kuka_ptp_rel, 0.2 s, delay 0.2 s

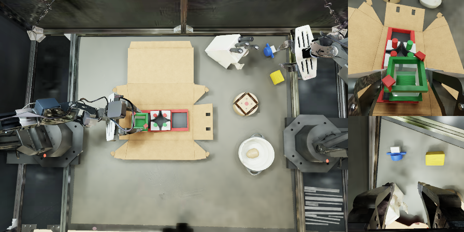R joints -67 -17 41 4 48 95, 282 -326 126, 24 18 -95, -92 -26 -29, 40. L joints 27 -15 67 71 -25 -57, 66 151 83, -7 -79 -61, -99 -4 16, 56. Camera 4 4 860, 10 3 -99, 2 -100 -3

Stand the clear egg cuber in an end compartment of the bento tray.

R: PTP_REL {A1 -1.74, A2 3.83, A3 -2.62, A4 0.53, A5 -0.52, A6 -1.99}
R: GRIP(39.9)
L: PTP_REL {A1 -0.16, A2 0.17, A3 -0.04, A4 0.03, A5 0.17, A6 0.00}
L: GRIP(42.1)
